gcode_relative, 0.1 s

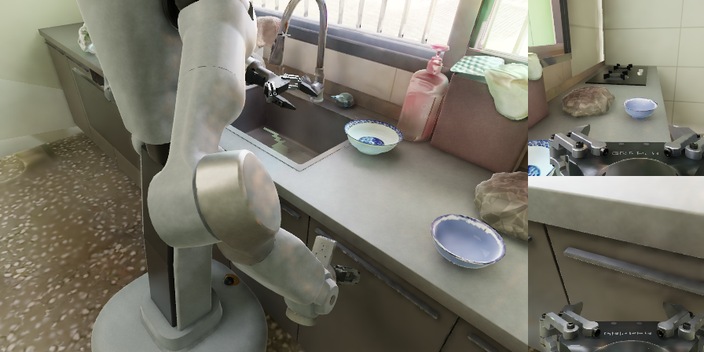R 192 -393 -130, 74 29 -60, 37 -93 0, 101. L 298 -167 211, 17 -96 -21, -99 -17 0, 101. Camera -354 -729 596, 54 60 -59, 75 -67 0

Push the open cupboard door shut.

T1 G91 G1 X1.7 Y0.4 Z-0.2 A0.0 B0.0 C0.0 S101.8
T2 G91 G1 X0.0 Y0.0 Z0.0 A0.0 B0.0 C0.0 S101.8
